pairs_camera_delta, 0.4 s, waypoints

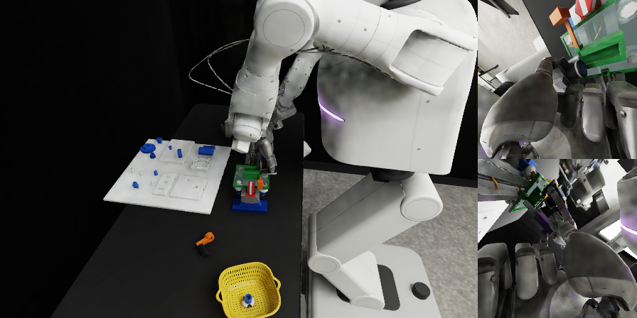R 74 -82 1018, -6 88 -46, 99 9 5, 13, tips -42 -84 194, -41 -104 195, -24 -78 97, -5 -82 91, 16 -87 80. L 98 22 951, 16 92 36, -3 -36 93, 58, tips -52 63 200, -52 136 200, -25 77 99, -5 79 94, 14 83 85. Camera 733, 0 -79 -61

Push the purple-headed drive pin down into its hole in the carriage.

R: position x=+0 y=+0 z=+0 rotation rx=-0.1 ry=+0.0 rz=+0.0 grip=-13 thumb thumb_x=+0 thumb_y=+0 thumb_z=+0 | L: position x=+1 y=+2 z=-2 rotation rx=+3.6 ry=+3.2 rz=+4.4 grip=-44 thumb thumb_x=+0 thumb_y=+0 thumb_z=+0 little little_x=+0 little_y=+0 little_z=+0
